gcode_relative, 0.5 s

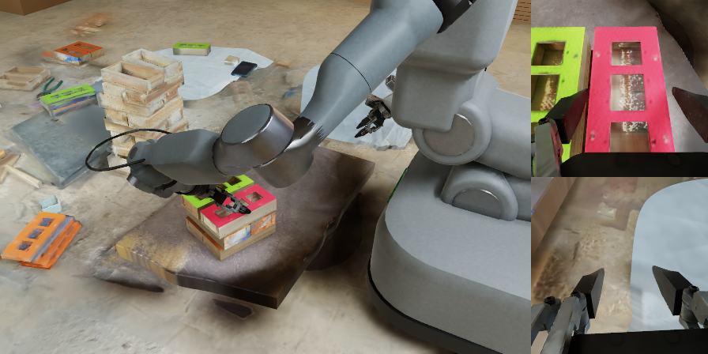R 294 -480 61, 67 4 -74, 22 -97 14, 54. L 380 202 170, -27 -65 -71, -93 38 1, 88. Camera -144 1025 927, 39 -72 -57, -88 -47 0

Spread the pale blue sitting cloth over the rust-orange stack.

T1 G91 G1 X0.0 Y0.0 Z0.0 A0.0 B0.0 C0.0 S52.9
T2 G91 G1 X0.5 Y-0.1 Z23.1 A0.0 B0.0 C0.0 S88.2
